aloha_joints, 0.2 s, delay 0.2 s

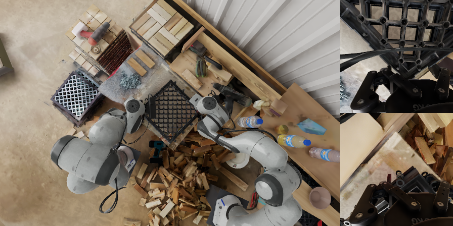R joints 5 49 42 -101 -43 132 -49, 483 54 14, -1 0 -100, -89 -46 1, 82. L joints -17 1 16 -170 -4 171 -114, 317 387 17, 0 0 -100, -89 -46 0, 82. Camera 283 176 1282, 8 3 -100, 41 -91 0
[-0.299, 0.009, 0.284, -2.966, -0.066, 2.978, -1.983, 0.94, 0.080, 0.858, 0.730, -1.757, -0.753, 2.307, -0.854, 0.93]

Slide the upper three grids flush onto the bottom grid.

[-0.302, 0.026, 0.283, -2.939, -0.092, 2.967, -1.904, 0.93, 0.081, 0.842, 0.731, -1.788, -0.751, 2.320, -0.781, 0.93]
